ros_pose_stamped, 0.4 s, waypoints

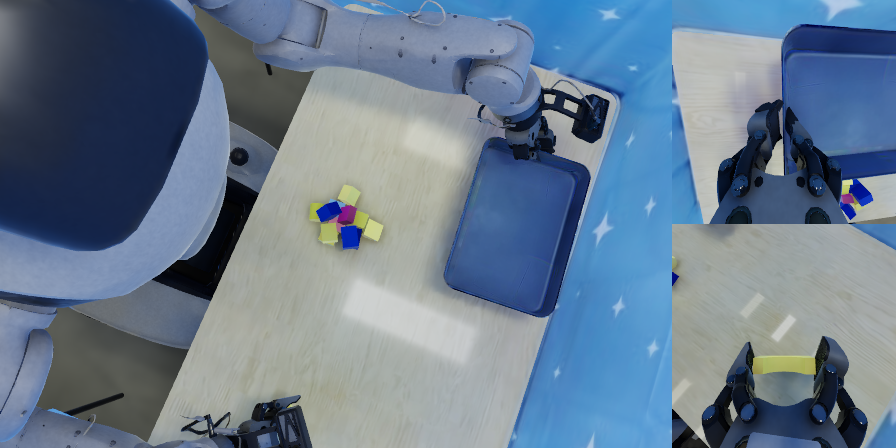R 326 -235 80, 59 49 -64, 64 -77 0, 85. L 512 332 112, 53 -9 -84, 7 -99 15, 2. Camera 308 -59 1103, -6 15 -99, 92 39 0
right_pose: {position: {x: 0.3256, y: -0.2350, z: 0.0801}, orientation: {x: -0.854, y: -0.306, z: -0.397, w: 0.143}}
right_gripper: {position: 0.0853}
left_pose: {position: {x: 0.5119, y: 0.3318, z: 0.1125}, orientation: {x: 0.958, y: 0.055, z: 0.276, w: 0.060}}
left_gripper: {position: 0.0023}

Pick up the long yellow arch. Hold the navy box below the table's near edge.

right_pose: {position: {x: 0.3174, y: -0.1904, z: 0.0779}, orientation: {x: -0.811, y: -0.406, z: -0.377, w: 0.189}}
right_gripper: {position: 0.0444}
left_pose: {position: {x: 0.3791, y: 0.4215, z: 0.1126}, orientation: {x: 0.959, y: 0.023, z: 0.275, w: 0.067}}
left_gripper: {position: 0.0000}
